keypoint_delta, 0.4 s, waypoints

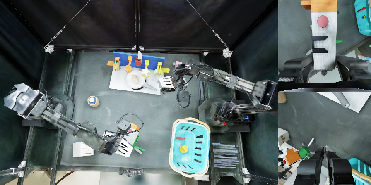R 119 832 261, -40 88 -28, 87 45 20, 0. L -61 868 9, 34 94 3, 84 -28 -46, 40. Camera 1043, 1 95 30, 100 -1 0

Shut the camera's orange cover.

R497500500498498499498498498 L510513476461514530526490491
